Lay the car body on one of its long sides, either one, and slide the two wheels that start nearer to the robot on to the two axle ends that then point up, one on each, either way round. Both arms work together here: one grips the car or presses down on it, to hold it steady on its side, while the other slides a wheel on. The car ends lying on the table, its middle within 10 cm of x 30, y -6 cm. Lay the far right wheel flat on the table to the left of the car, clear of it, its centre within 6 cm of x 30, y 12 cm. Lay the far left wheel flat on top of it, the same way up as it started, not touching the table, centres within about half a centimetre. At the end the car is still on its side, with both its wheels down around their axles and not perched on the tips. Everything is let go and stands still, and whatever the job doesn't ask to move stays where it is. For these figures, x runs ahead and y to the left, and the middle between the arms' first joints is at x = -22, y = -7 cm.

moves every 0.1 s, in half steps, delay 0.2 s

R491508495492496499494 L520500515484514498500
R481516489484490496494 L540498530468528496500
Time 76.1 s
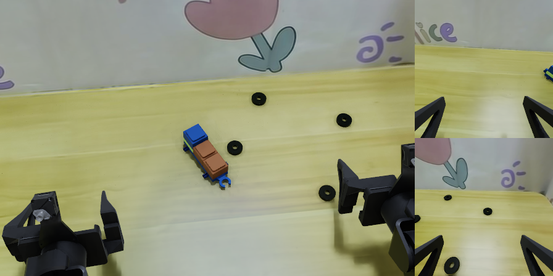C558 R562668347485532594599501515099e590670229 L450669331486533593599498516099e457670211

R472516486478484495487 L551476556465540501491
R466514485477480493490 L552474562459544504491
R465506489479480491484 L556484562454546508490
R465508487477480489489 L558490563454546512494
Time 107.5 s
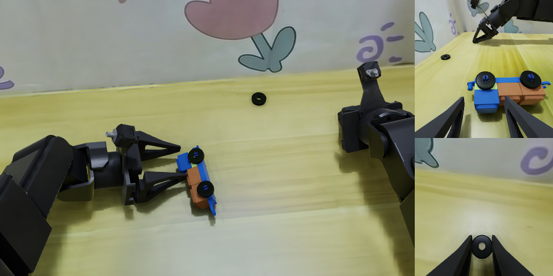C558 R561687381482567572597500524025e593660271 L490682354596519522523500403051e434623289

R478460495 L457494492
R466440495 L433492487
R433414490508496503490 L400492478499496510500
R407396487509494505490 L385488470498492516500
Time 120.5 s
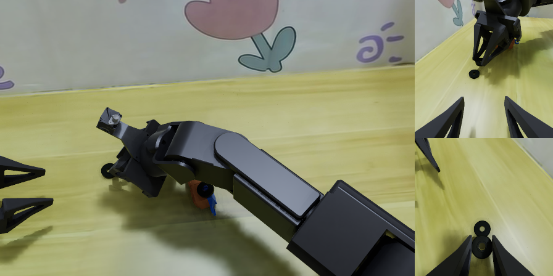C558 R463681352431568525534500594025e561643298 L439674339587535535537500407051e402613264

hold
R490504503
R481508503
R479512503
R475514492
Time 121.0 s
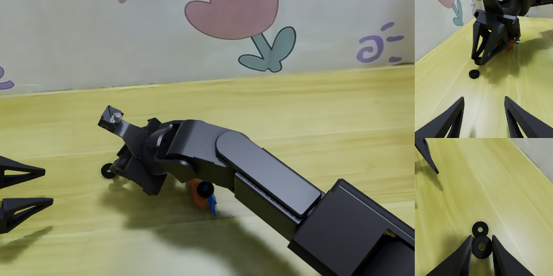C558 R463681353430567526535500594025e561643298 L439674339587535535537500407051e402613264

R466512485
R464508485e472482510
R467508489e474480512
R473510490
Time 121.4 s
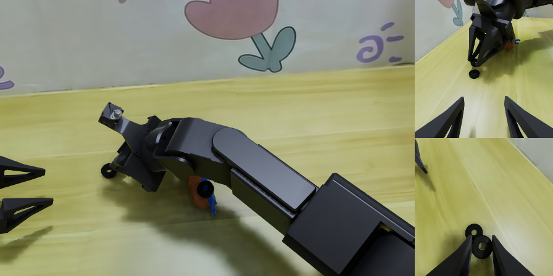C558 R462683355431567527536500593025e560641299 L439674339587535535537500407051e402613264

R475512488
R474510484
R474504484
R478500487
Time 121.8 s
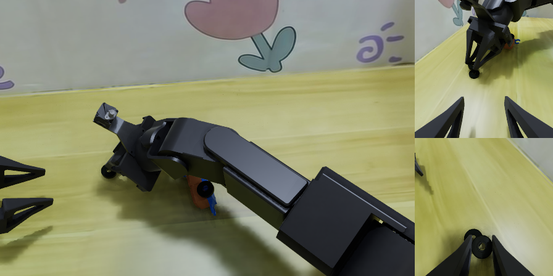C558 R460684356431567527536500593025e558638301 L439674339587535535537500407051e402613264

R480500485
R480502485
R480502483
R484502488
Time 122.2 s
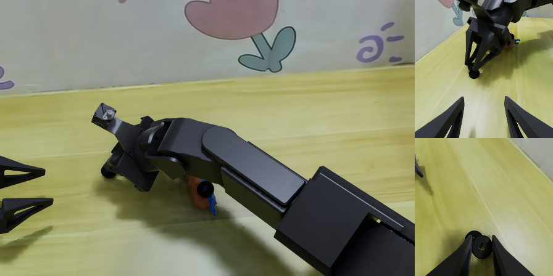C558 R460684355431567526536500593025e557638301 L439674339587535535537500407051e402613264

R491502493
R500504498
hold
hold
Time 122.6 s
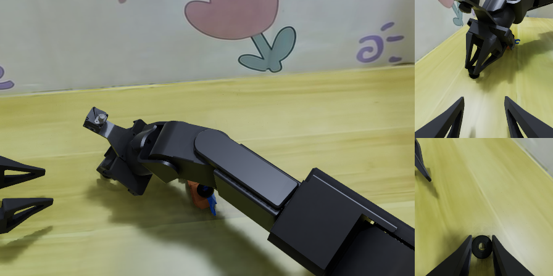C558 R457684354431568525535500594025e555638301 L439674339587535535537500407051e402613264

hold
R500502498
R501504496
R499504496500500500521
R498502498500500500521
R498500498498500500518
hold
R499502496
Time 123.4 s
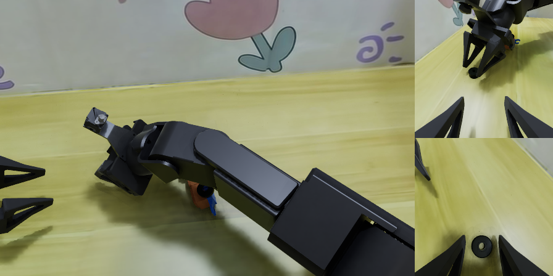C558 R457684354431568526535500594043e555638301 L439674339587535535537500407051e402613264

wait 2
R503490496
R509480495
R515458494
R525446493
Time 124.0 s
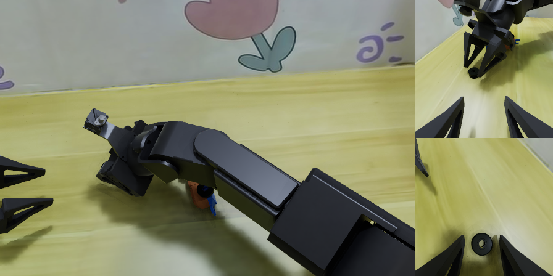C558 R458684353433570525535500594044e556638301 L439674339587535535537500407051e402613264

R542444502503502505500e560506506
R550446505e562502507
R542458502506500499500
R522460499
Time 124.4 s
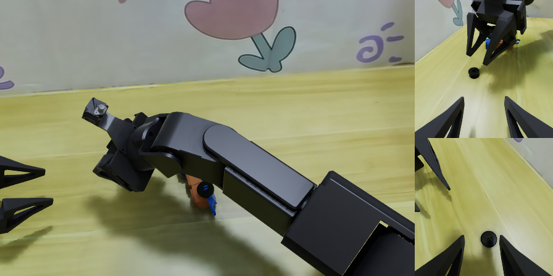C558 R460675351431569524535502594044e560640301 L439674339587535535537500407051e402613264

R512478498
R518494505
R521502507
R521504507
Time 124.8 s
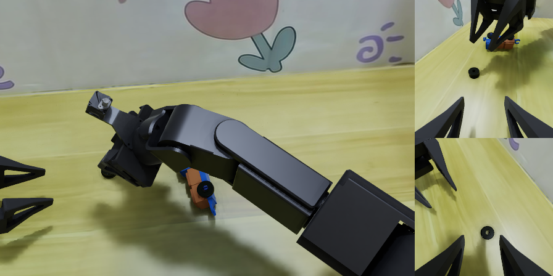C558 R462669349431568525533499594044e564640301 L439674339587535535537500407051e402613264

R521502509
R515502508
R506498503
hold
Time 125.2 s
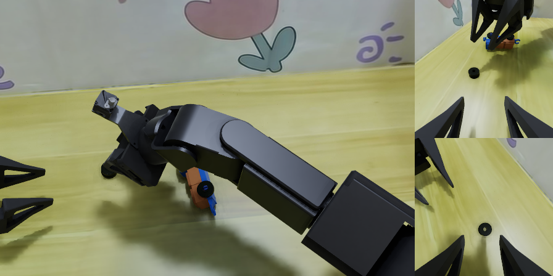C558 R464670350432568525535500594044e565640301 L439674339587535535537500407051e402613264

hold
hold
hold
hold
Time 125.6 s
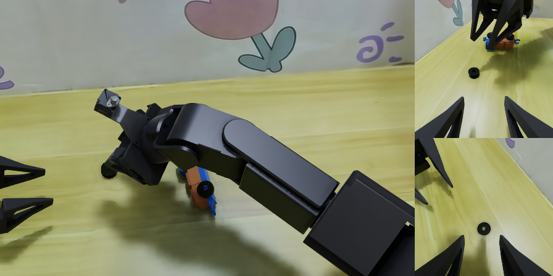C558 R464669350431568525535500594044e566640301 L439674339587535535537500407051e402613264

hold
hold
hold
hold
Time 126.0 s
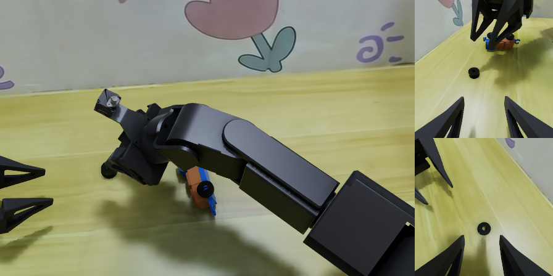C558 R464669350431568525535500594044e566640301 L439674339587535535537500407051e402613264

hold
hold
hold
hold
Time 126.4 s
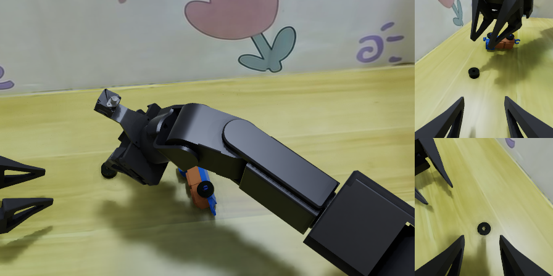C558 R464669350431568525535500594044e566640301 L439674339587535535537500407051e402613264

hold
hold
hold
hold
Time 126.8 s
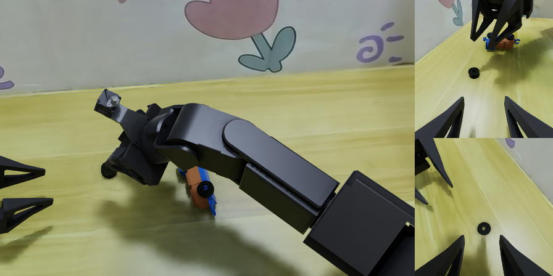C558 R464669350431568525535500594044e566640301 L439674339587535535537500407051e402613264

done
